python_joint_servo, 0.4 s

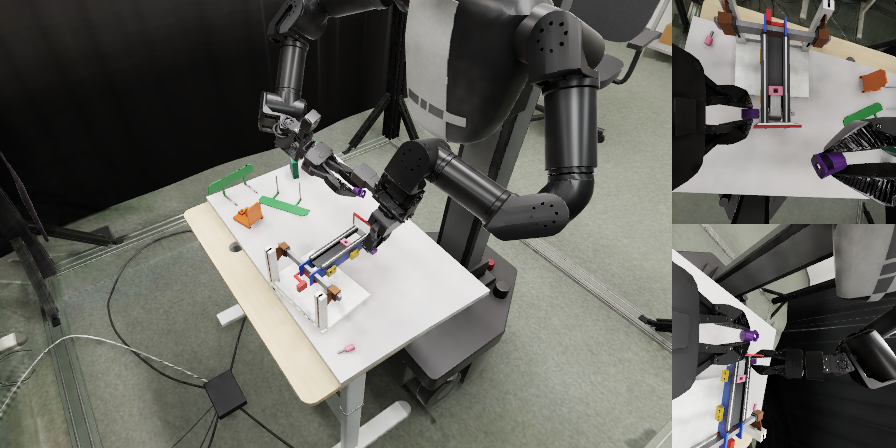R joints -54 -58 101 -91 -39 -29 53, 235 -82 200, -35 85 -40, 93 36 -6, 21. L joints -31 36 -69 -128 14 85 -23, 270 45 107, 7 -27 -96, -99 -17 -3, 20. Camera 788 645 964, -40 -59 -70, -83 56 0
right.servo_j([-0.946, -1.018, 1.770, -1.588, -0.686, -0.503, 0.928])
right.gripper.move(0.021)
left.servo_j([-0.540, 0.628, -1.208, -2.238, 0.236, 1.489, -0.405])
left.gripper.move(0.020)

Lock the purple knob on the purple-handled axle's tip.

right.servo_j([-0.964, -0.897, 1.784, -1.420, -0.903, -0.286, 1.094])
right.gripper.move(0.000)
left.gripper.move(0.000)
